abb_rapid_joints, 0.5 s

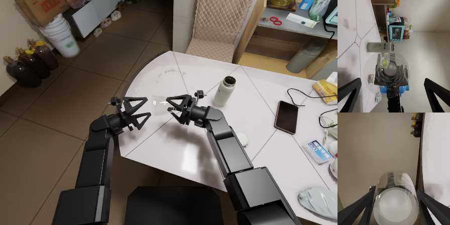R joints -7 -1 12 -75 -88 6 53, 536 24 151, 41 91 -6, -2 -6 -100, 64. L joints 1 -3 7 81 93 -7 -67, 516 114 159, 51 -86 1, 1 1 100, 99. Torso joints 20. Base. Camera 219 26 633, 51 1 -86, 0 -100 -1
T_ROB_R: MoveAbsJ [-7.1,-0.6,12.1,-75.4,-87.8,5.9,53.1], vmax, fine, tool0;
T_ROB_R: g_MoveTo 64.3;
T_ROB_L: MoveAbsJ [0.8,-2.7,7.4,81.1,93.2,-7.1,-66.9], vmax, fine, tool0;
T_ROB_L: g_MoveTo 98.8;
Set_torso [20.0];
Set_base [0.0,0.0,0.0];

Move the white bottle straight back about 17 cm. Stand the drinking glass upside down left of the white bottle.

T_ROB_R: MoveAbsJ [-12.9,4.0,17.3,-75.4,-80.2,-0.5,51.7], vmax, fine, tool0;
T_ROB_R: g_MoveTo 40.5;
T_ROB_L: MoveAbsJ [-5.6,-4.4,13.8,86.0,96.2,-7.7,-65.1], vmax, fine, tool0;
T_ROB_L: g_MoveTo 100.0;
Set_base [-0.1,-0.1,0.0];
